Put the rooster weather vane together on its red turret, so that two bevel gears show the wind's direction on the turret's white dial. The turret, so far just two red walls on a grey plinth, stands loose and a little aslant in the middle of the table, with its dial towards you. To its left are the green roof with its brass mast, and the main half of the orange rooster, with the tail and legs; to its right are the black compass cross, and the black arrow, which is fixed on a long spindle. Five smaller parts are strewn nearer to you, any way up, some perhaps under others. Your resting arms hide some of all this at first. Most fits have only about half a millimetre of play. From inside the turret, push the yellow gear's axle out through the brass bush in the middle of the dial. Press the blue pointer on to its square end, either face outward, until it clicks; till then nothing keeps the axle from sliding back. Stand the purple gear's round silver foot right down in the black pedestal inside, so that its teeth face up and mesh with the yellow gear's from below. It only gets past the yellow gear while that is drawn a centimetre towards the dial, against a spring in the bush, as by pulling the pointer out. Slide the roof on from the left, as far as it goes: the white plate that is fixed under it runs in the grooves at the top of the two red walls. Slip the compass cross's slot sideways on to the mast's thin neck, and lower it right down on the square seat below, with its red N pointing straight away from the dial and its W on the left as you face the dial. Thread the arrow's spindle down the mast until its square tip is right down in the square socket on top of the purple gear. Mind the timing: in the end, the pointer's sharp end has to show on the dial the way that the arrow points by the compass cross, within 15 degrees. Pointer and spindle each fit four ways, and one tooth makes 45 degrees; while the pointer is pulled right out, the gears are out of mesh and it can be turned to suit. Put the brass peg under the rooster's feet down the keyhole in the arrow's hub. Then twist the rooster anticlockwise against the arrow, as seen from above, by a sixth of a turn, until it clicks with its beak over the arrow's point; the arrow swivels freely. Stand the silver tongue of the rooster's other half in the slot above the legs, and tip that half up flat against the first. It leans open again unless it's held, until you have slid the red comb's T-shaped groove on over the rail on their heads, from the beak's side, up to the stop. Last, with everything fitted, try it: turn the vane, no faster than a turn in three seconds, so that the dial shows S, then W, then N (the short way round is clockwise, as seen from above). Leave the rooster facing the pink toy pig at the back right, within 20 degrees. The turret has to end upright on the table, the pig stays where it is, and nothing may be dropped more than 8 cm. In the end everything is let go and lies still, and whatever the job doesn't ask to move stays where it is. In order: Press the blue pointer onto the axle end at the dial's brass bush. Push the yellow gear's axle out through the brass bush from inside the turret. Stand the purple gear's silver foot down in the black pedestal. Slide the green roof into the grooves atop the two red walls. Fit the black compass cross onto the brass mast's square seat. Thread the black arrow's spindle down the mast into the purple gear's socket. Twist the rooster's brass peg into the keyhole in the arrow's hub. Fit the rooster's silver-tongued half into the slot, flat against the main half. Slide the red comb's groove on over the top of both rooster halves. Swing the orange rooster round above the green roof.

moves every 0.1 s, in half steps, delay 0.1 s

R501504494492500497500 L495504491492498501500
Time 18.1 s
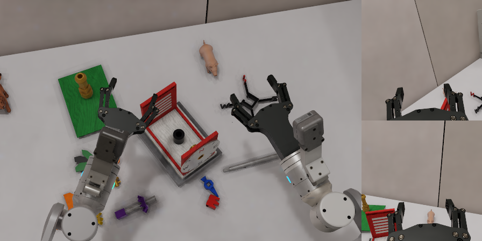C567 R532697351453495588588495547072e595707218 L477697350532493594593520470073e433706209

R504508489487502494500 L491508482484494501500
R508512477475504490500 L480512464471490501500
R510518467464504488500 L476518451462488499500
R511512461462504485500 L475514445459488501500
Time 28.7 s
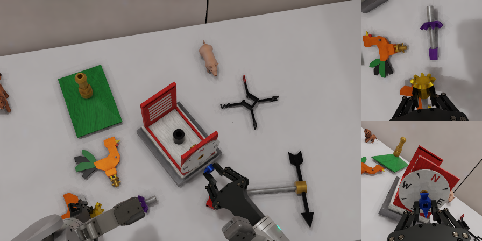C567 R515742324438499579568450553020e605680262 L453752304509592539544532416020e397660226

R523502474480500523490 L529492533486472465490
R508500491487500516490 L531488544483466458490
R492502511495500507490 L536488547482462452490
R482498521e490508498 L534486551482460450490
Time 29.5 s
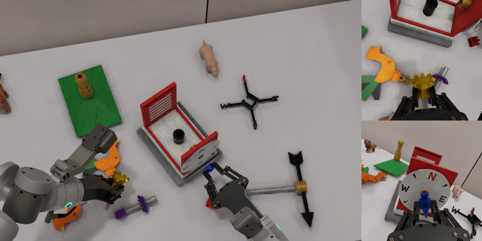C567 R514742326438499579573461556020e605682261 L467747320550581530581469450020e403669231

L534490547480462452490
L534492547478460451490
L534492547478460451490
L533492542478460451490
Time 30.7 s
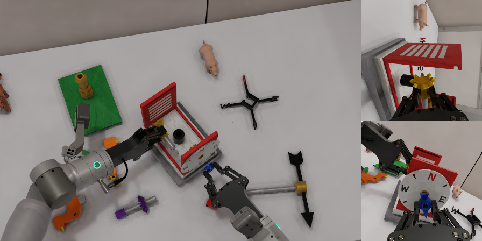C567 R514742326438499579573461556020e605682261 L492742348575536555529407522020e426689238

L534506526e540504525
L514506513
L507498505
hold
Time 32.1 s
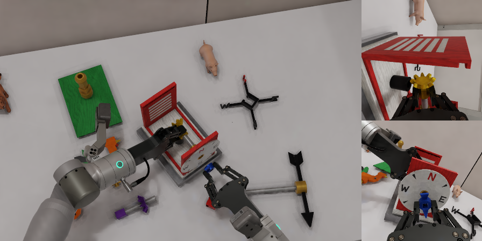C567 R514742326438499579573461556020e605682261 L500742345575536556529407521020e429693236

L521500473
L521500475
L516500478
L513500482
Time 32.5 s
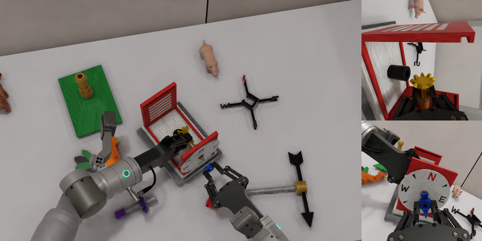C567 R514742326438499579573461556020e605682261 L504742341575536556529407521020e428694233

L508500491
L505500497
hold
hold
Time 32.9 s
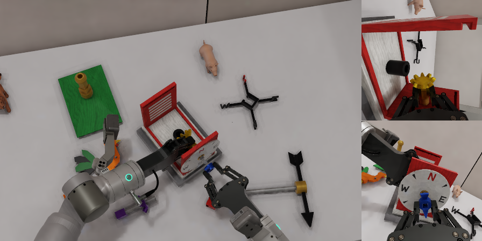C567 R514742326438499579573461556020e605681261 L504742340575536556529407521020e428695232

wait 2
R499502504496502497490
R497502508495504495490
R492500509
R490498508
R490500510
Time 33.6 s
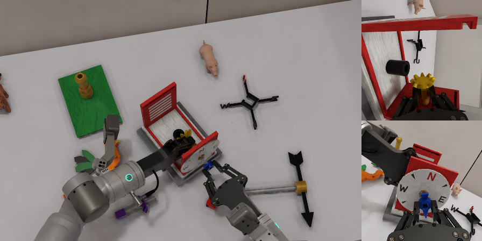C567 R513742328440502580573461556020e604681262 L504742340575536556529407521020e428695232

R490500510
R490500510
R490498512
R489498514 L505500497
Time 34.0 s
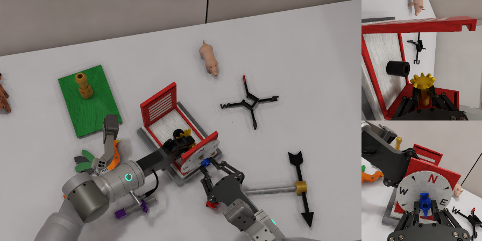C567 R512742329440502580573461556020e603681263 L504742340574536556529407521020e428695232

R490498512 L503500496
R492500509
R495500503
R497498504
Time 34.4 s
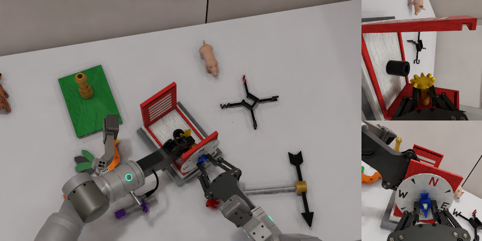C567 R511742331440502580573461556020e602682263 L504742340574536556529407521020e428695232

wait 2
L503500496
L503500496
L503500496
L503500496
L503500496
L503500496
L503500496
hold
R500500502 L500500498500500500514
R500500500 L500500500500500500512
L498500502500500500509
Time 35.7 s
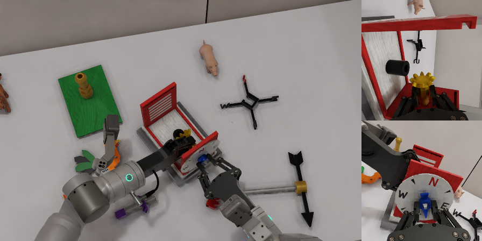C567 R511742331440502580573461556020e602682263 L505742339575536555529407521030e428695232

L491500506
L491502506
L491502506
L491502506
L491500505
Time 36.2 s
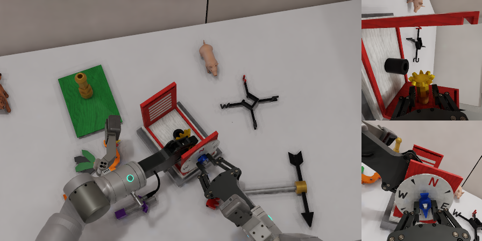C567 R511742331440502580573461556020e602682263 L505742340575536555529407521031e428695232

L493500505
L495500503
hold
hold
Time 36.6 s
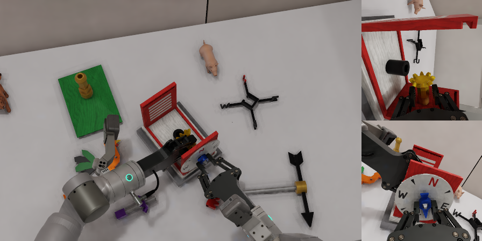C567 R511742331440502580573461556020e602682263 L504742340575536556529407521031e427695231

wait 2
L489496492
L478490484
L459482468502500500500
L445476454504502503500
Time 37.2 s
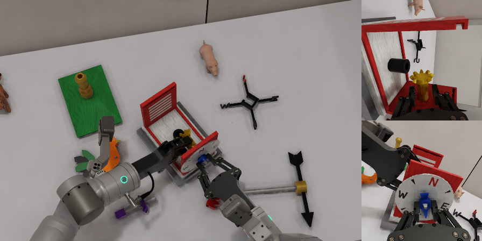C567 R511742331440502580573461556020e602682263 L500740337574536556529407520031e423694228

L444490451516514513500
L451502455529524521500
R505500495 L457516456536530529500
R508500489 L459520456539536533500
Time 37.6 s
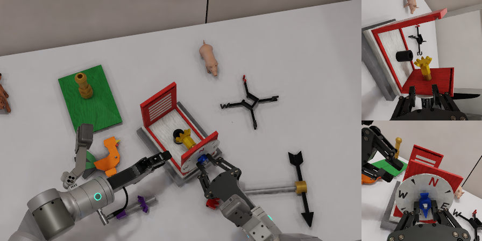C567 R511742331440502580573460556020e602681263 L488739328577536552544410497031e414690222

R510500488 L459522456541536534500
R510500488 L454522459543534534500
R507500493 L455524458541536534500
R503500496 L457522458541536534500
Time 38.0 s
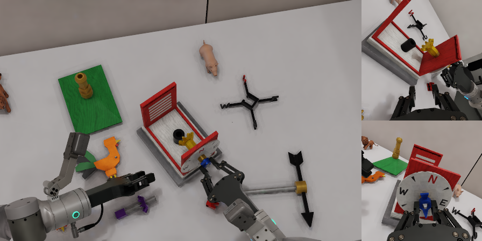C567 R512742329440502580573461556020e604681262 L480743319580541543558432456031e407683220

L454522459541536534500
L457522456541536534500
L459520458543536532500
L459522456543536532500
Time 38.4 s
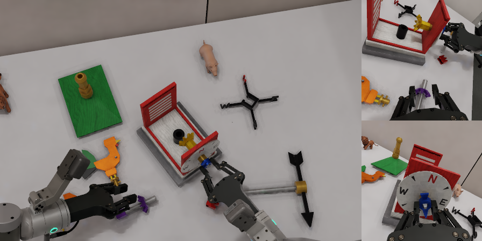C567 R512742329440502580573461556020e604681262 L469748310579549536554472420031e401677217

L460520461537532531500
L466518464534528528500
L476512473523520518500e491494482
L485508481512512510500e496500487
